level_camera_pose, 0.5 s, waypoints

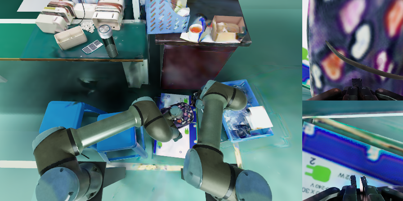R 398 1341 548, -13 99 -4, 26 0 -96, 9. L 266 1296 415, 30 94 17, -49 0 87, 0. Camera 1531, -1 91 41, 100 1 0
R599835387487599496526500404009 L566824354530594517451500587000

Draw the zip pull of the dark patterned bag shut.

R599835387487599496526499404030 L565822353530594517451500587000
